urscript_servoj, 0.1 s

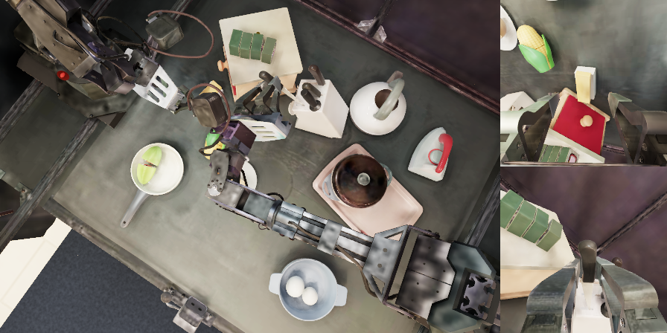R joints 9 48 -26 -85 86 68, 126 102 183, 98 17 -10, 19 -68 70, 16. L joints -13 -32 65 37 49 -117, 41 264 91, 35 -32 -88, 18 94 -27, 62. Camera -101 1 726, 14 9 -99, 53 -84 0
servoj([0.1600, 0.8448, -0.4482, -1.4751, 1.5095, 1.1789]) # right
rq_move(191) # right
servoj([-0.2322, -0.5583, 1.1431, 0.6378, 0.8575, -2.0462]) # left
rq_move(2) # left

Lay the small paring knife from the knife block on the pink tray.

servoj([0.1675, 0.8939, -0.5504, -1.4691, 1.5232, 1.1085]) # right
rq_move(255) # right
